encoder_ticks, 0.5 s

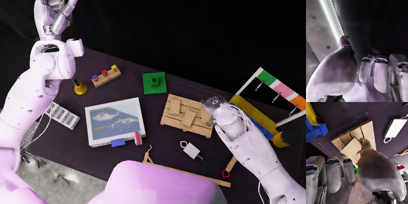R joints 75 -39 4 82 -125 30 -3, 521 -129 67, 4 -17 -99, -94 -34 2, 69, tips -61 -55 199, -59 -139 199, -27 -77 97, -7 -80 91, 11 -88 81. L joints 55 -65 57 95 -23 -38 9, 580 373 570, 71 -56 43, 64 76 -7, 97, tips -63 42 194, -66 156 194, -27 77 97, -6 80 92, 12 87 83. Camera 179 28 1032, 32 10 -94, 28 -96 0
2906,1607,2098,2977,625,2390,2019,69,-61,-55,199,-59,-139,199,-27,-77,97,-7,-80,91,11,-88,81,2676,1306,2692,3131,1789,1613,2153,97,-63,42,194,-66,156,194,-27,77,97,-6,80,92,12,87,83

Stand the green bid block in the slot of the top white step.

2921,1595,2108,3002,636,2414,2019,25,-61,-55,199,-59,-139,199,-27,-77,97,-7,-80,91,11,-88,81,2676,1306,2692,3131,1789,1613,2153,97,-62,42,194,-66,156,194,-27,77,97,-6,80,92,12,87,83
